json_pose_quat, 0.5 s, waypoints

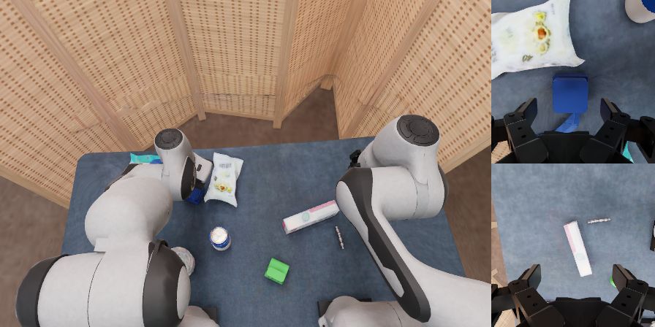R 337 -239 339, 4 1 -100, -100 0 -4, 85. L 451 233 127, 0 0 -100, -93 38 0, 76. Camera 78 54 1122, 40 -1 -91, -5 -100 -1
{"right": {"position": [0.337, -0.239, 0.339], "rotation": [0.018, -0.707, 0.707, -0.009], "gripper": 0.085}, "left": {"position": [0.451, 0.233, 0.127], "rotation": [0.001, 0.558, -0.830, -0.001], "gripper": 0.076}}

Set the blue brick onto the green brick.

{"left": {"position": [0.456, 0.244, 0.053], "rotation": [0.003, 0.558, -0.830, 0.003], "gripper": 0.085}}
